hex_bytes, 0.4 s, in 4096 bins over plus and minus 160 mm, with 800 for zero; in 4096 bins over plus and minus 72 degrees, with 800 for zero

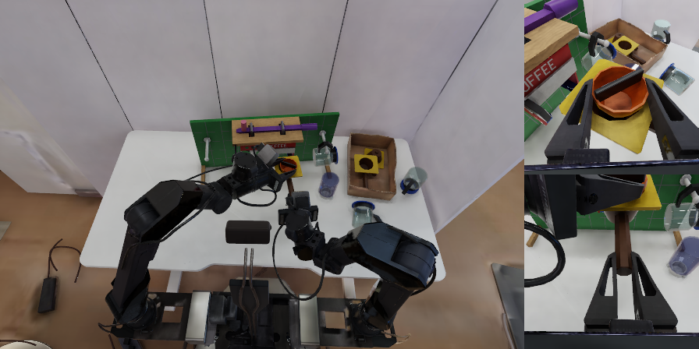R 88 775 452, -12 26 96, 99 1 13, 16. L 74 743 540, 79 25 56, 59 -3 -81, 50. Camera 992, 0 82 57, 100 0 0

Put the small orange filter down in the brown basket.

800800800800800800FFF8018008057FF8007FDED3
